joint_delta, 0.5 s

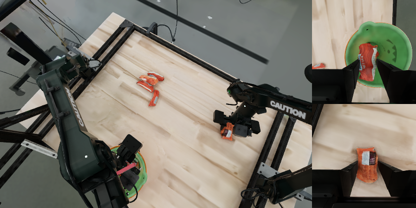R joints -39 111 61 -59 -11 -148, 127 -250 13, -38 -12 -92, -28 96 -1, 48. L joints -28 131 128 -79 -5 -24, -215 35 158, -1 -17 -98, -100 7 0, 35. Camera -119 -28 703, 24 16 -96, 54 -84 0

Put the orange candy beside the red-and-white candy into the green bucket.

R500500500500500500457 L501557530494515495465
